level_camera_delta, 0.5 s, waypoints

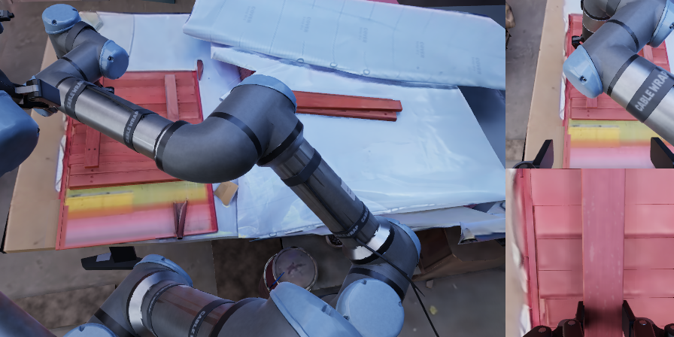R -385 823 683, -5 100 0, 98 5 17, 36. L -338 480 394, -6 88 46, 98 -3 19, 87. Camera 908, 8 84 53, 100 -9 0

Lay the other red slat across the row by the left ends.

R501527501500499500465
